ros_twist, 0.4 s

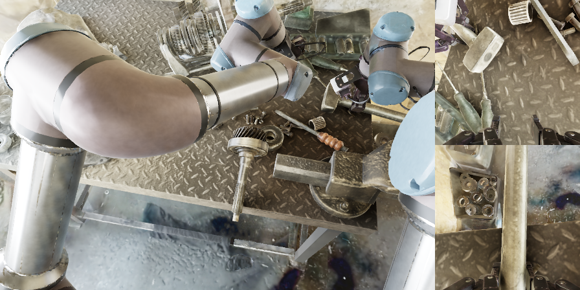R 740 -202 23, 12 -1 -99, -99 12 -12, 32. L 780 12 110, 34 -32 -88, -44 78 -45, 41. Camera 78 30 781, 50 17 -85, 21 -98 -7

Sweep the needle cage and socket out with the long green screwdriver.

right_twist: {linear: {x: 0.001, y: -0.001, z: 0.000}, angular: {x: 0.00, y: 0.01, z: 0.00}}
right_gripper: {position: 0.000}
left_twist: {linear: {x: 0.090, y: -0.064, z: -0.055}, angular: {x: -0.13, y: 0.22, z: 0.05}}
left_gripper: {position: 0.042}
